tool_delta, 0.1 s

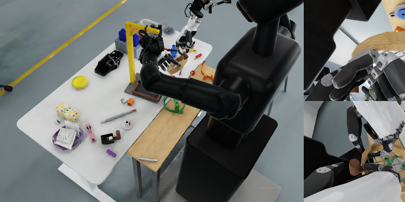R 159 820 950, -14 46 -87, -49 73 47, 35, tips -15 117 192, -16 177 201, -26 128 150, -48 134 143, -69 139 137. L 140 866 914, 95 32 -5, -15 55 82, 11, tips 57 139 190, 60 173 199, 60 135 146, 80 139 136, 101 145 128. Camera 1143, 0 78 62, 100 0 0

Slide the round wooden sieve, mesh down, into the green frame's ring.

R500500504500500500496t500500500i500500500 L500500500500500500489i500500500
